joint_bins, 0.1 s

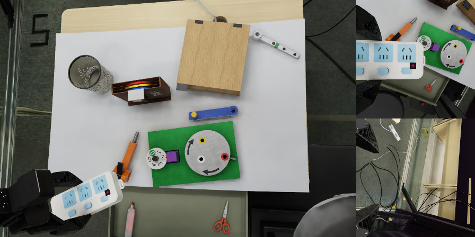R joints 8 -8 -19 -116 11 44 43, 486 -335 195, 79 22 -57, 27 -96 0, 92. L joints 101 42 65 -109 13 -11 -67, 24 533 237, -3 -36 -93, -89 -42 19, 70. Camera 147 216 865, 10 17 -98, 3 -99 -17

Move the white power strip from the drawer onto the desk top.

128 128 128 128 128 128 128 255 123 128 123 144 140 117 122 153
